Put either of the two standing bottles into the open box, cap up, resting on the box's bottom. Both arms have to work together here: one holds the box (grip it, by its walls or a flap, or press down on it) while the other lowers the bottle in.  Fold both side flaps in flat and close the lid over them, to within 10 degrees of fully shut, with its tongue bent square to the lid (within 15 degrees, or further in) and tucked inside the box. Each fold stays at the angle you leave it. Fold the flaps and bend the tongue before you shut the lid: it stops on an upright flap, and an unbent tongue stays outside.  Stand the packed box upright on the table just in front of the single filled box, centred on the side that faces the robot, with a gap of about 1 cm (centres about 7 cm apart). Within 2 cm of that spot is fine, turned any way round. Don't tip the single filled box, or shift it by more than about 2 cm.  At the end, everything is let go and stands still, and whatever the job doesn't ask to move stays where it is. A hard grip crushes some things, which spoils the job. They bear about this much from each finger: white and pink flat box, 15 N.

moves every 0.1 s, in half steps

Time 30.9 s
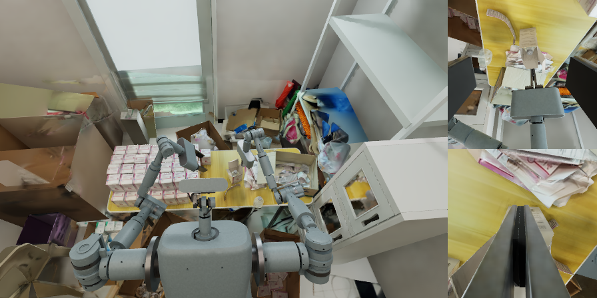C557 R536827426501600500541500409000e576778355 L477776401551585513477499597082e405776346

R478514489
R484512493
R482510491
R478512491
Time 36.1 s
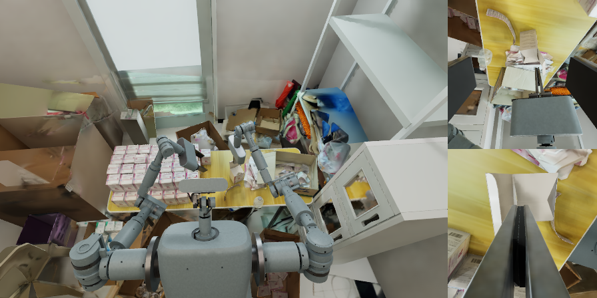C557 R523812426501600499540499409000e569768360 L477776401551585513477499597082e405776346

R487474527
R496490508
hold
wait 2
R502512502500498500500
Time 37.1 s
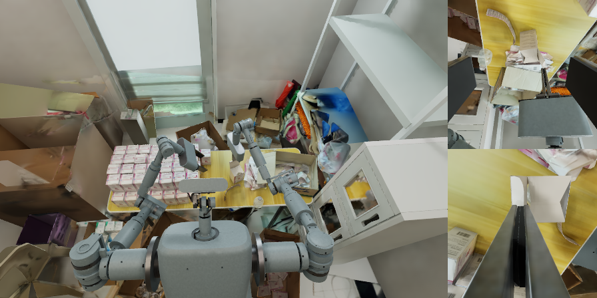C557 R522813429501600500542500409000e567765362 L477776401551585513477499597082e405776346

R502514496
R502512498
R502516498
R500514496
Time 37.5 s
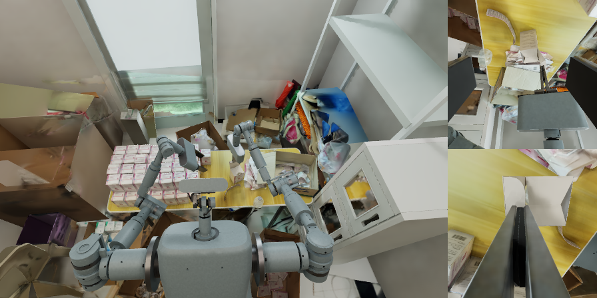C557 R522816429501600500542500409000e568766361 L477776401551585513477499597082e405776346

R500512498
R502514498
R502510498
hold
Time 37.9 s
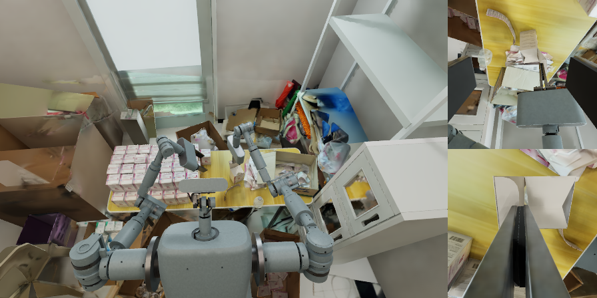C557 R522818428501600500542500409000e568768360 L477776401551585513477499597082e405776346

hold
R500490502
R498480502
R493476514
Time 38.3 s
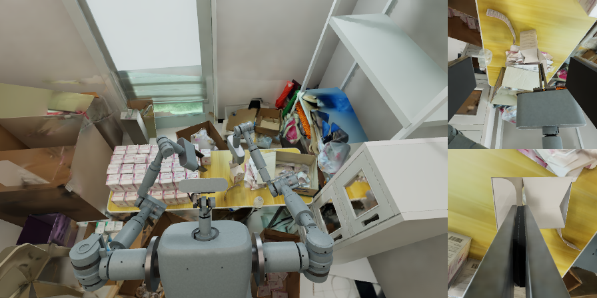C557 R522817429502600499542499409000e568767361 L477776401551585513477499597082e405776346

R489474528
R491482518
R496494504
hold
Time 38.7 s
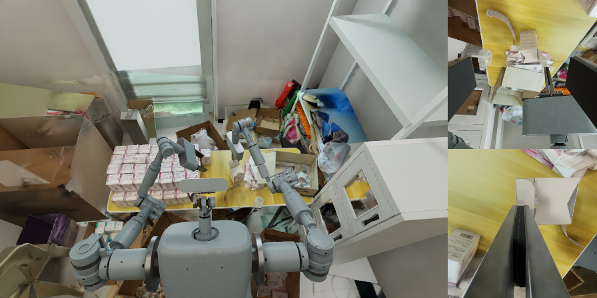C557 R521814432501600500542500409000e566762363 L477776401551585513477499597082e405776346

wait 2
R496502510500498502500
R489506520
R489514520
R489518518
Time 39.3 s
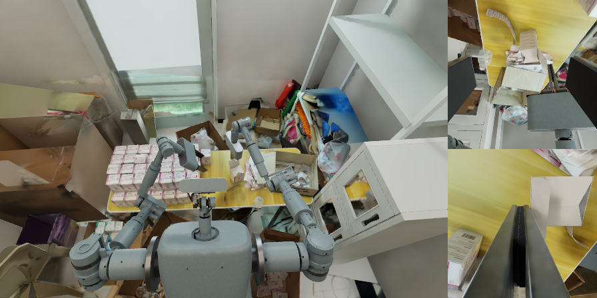C557 R519817435501600500543499410000e564760364 L477776401551585513477499597082e405776346

R494514510
R498516500
R502524496
R502518496
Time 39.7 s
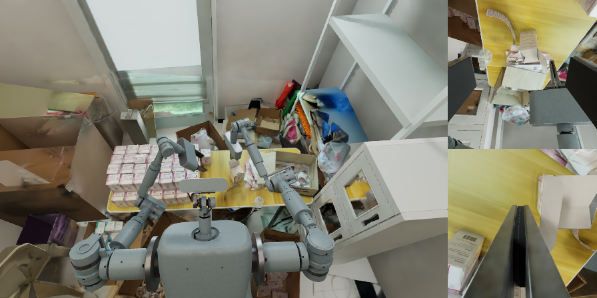C557 R519819436500600500543500410000e564760363 L477776401551585513477499597082e405776346

R507508486
R511500478
R513502475
R513500475
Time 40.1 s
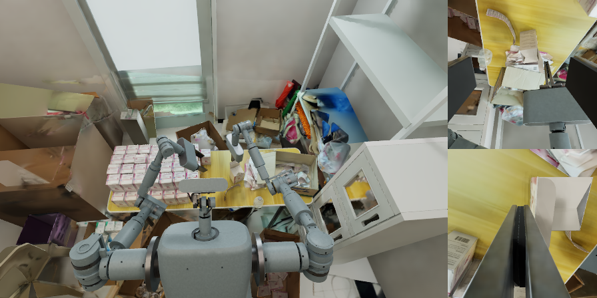C557 R521819432501600500543500410000e566765361 L477776401551585513477499597082e405776346

R509502480
R509502482
R511502478
R509502484
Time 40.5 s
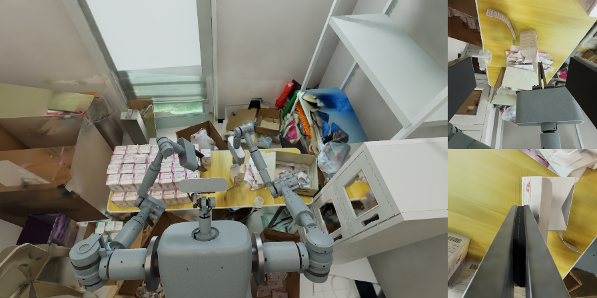C557 R523820428501600500543500410000e569769359 L477776401551585513477500597082e405776346

R509506484
R511508478
R507506486
R507510488
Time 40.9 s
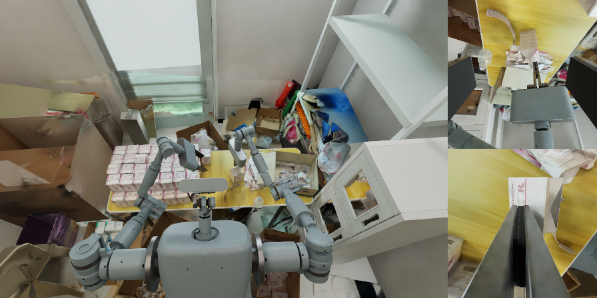C557 R525821424501600500543500410000e572773358 L477776401551585513477500597082e405776346

R509514482
R507510486
R505512488
R507516486
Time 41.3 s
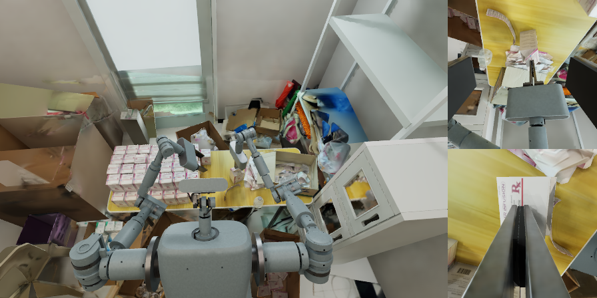C557 R526823422501600500543500410000e573775356 L477776401551585513477500597082e405776346

R507514488
R504514492
R504516492
R504518492
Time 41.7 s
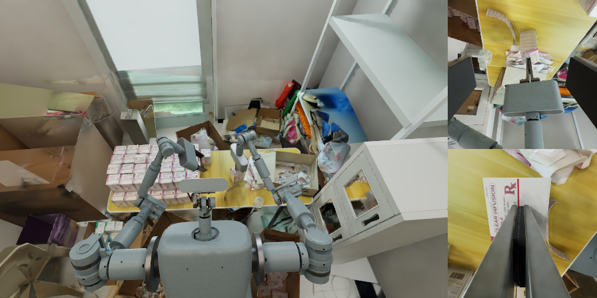C557 R527826419501600500543500410000e575778354 L477776401551585513477500597082e405776346

R502510496
R500510496
R500512496
R502514496
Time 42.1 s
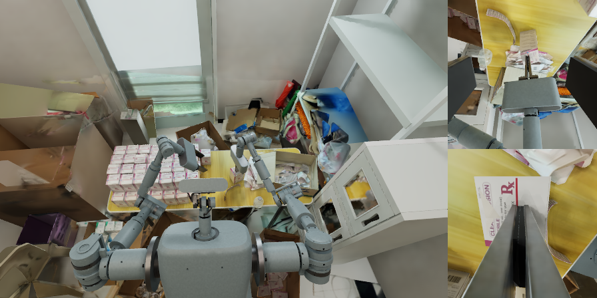C557 R527828419501600500543500410000e575780353 L477776401551585513477500597082e405776346

R502510498
R500508498
R500508498
R500510498
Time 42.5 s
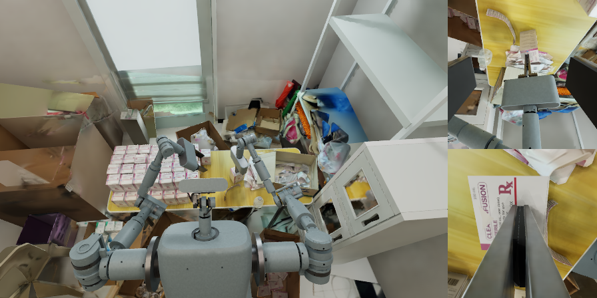C557 R527831418501600500543500410000e576781352 L477776401551585513477500597082e405776346

R500508500
hold
hold
R500486502
R498470504
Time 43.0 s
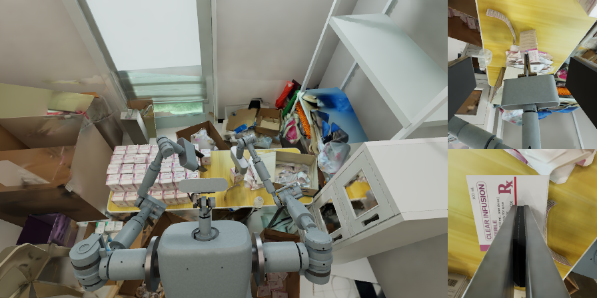C557 R527830418501600499543499410000e576781352 L477776401551585513477500597082e405776346

R498480504
R500494504
hold
hold
R498498500495500512540
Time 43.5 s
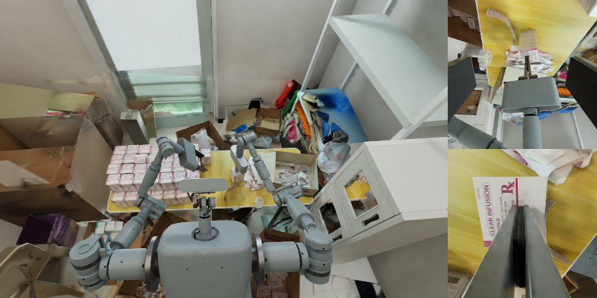C557 R527828418499600499543500410007e576780353 L477776401551585513477500597082e405776346

R498494502489500524540
R502494504487500525540
R500494504487502525540
R500494504489502526531
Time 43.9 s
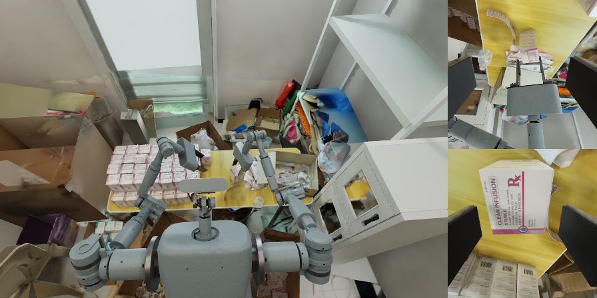C557 R526826419480598491543500410075e578779354 L477776401551585513477500597082e405776346

R502494504489500526512
R502494502487500525500
R500494504487502525500
R500496502493502516500
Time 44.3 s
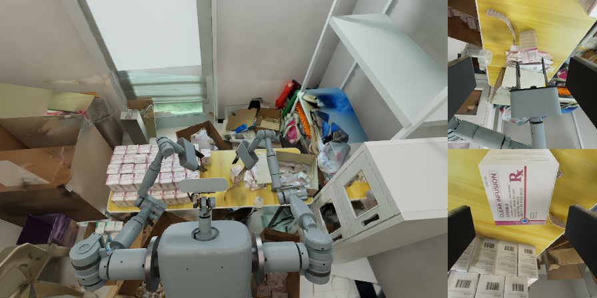C557 R526825420464591483543500410081e580779354 L477776401551585513477500597082e405776346

hold
hold
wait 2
R498510500500498498500
R498520500
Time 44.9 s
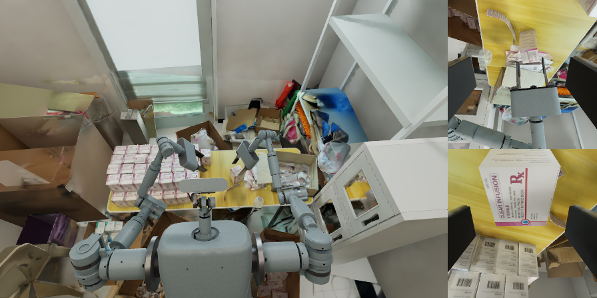C557 R526826420463591482543500410081e580779354 L477776401551585513477500597082e405776346

R496522500
R498520500
R498516498498498500500
R498514498
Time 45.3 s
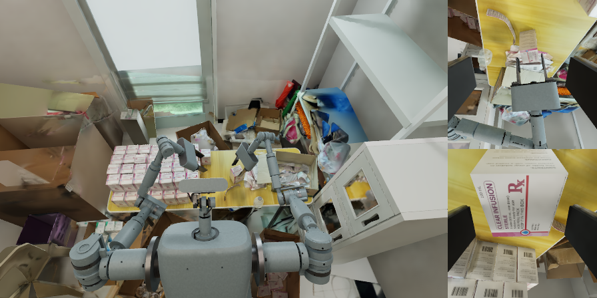C557 R526830420463591481544499410081e580780354 L477776401551585513477500597082e405776346

R498512500
R498510500
R500510500
R500512500
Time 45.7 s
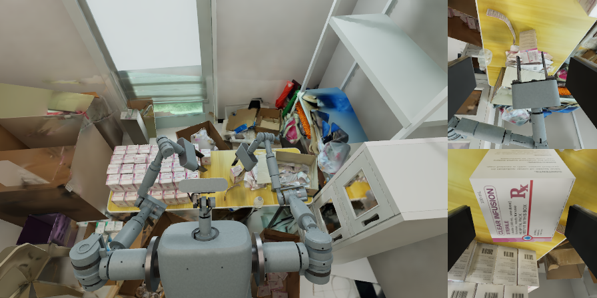C557 R525832420463591481544499410081e580780354 L477776401551585513477500597082e405776346

R500510498
R500508498
R500508500
R500508500
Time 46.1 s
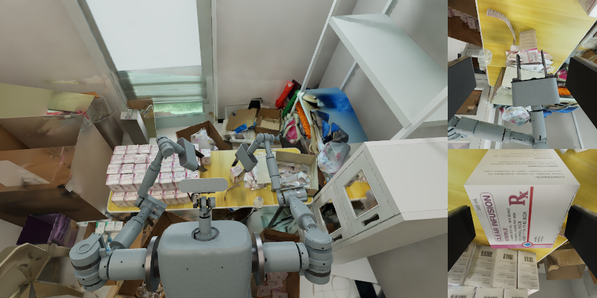C557 R525834420463591481544499410081e580780353 L477776401551585513477500597082e405776346

R500506500
R500506500
R500506500
R500506500
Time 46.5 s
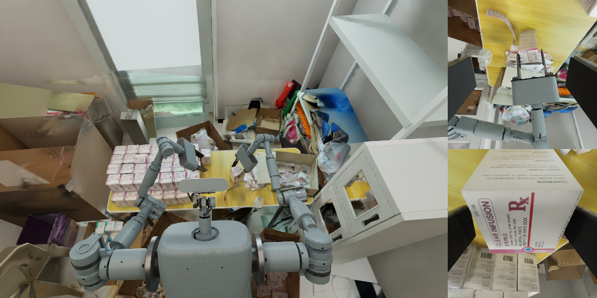C557 R525835420463591481544499410081e580781353 L477776401551585513477500597082e405776346

R500504500
R500504498
R500506500
R500506500
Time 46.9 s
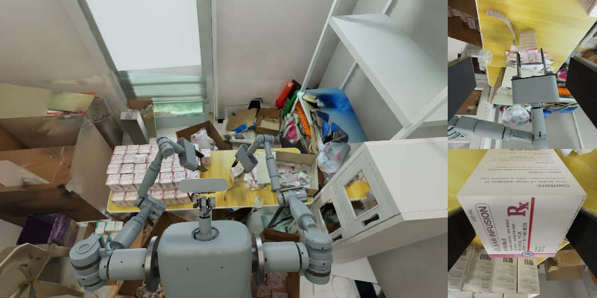C557 R525836420463591481544499410081e580781353 L477776401551585513477500597082e405776346

R500504500
R500504500
R500504500
R500506498
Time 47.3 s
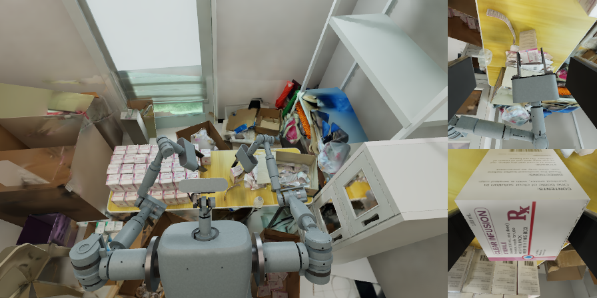C557 R525837420463591481544499410081e580781353 L477776401551585513477500597082e405776346

hold
hold
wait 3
R498498500500500500495
R498498502500500500495
